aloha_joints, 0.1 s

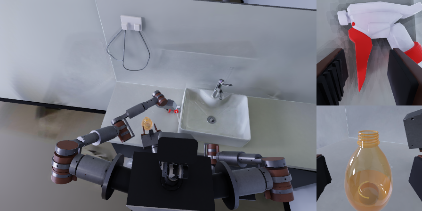R joints -66 111 12 -62 -67 70 93, 382 128 107, 94 33 -8, 33 -94 0, 72. L joints -134 -106 132 -47 -23 64 -37, 588 -14 36, 20 -37 -91, -28 -91 31, 35. Camera -179 47 1272, 54 2 -84, 7 -100 2
[-2.336, -1.847, 2.298, -0.815, -0.410, 1.111, -0.654, 0.49, -1.159, 1.940, 0.202, -1.084, -1.178, 1.227, 1.623, 1.00]

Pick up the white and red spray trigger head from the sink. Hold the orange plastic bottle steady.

[-2.336, -1.825, 2.327, -0.825, -0.425, 1.103, -0.668, 0.47, -1.158, 1.939, 0.202, -1.085, -1.175, 1.222, 1.617, 1.00]
